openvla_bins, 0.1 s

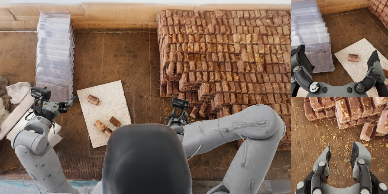R 158 85 1080, 17 -39 90, 97 23 -9, 43. L -357 -20 965, 25 -76 60, 97 24 -9, 121. Camera 1112, 1 -39 -92

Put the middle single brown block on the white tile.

133 129 128 128 129 130 93 128 128 128 128 128 128 255
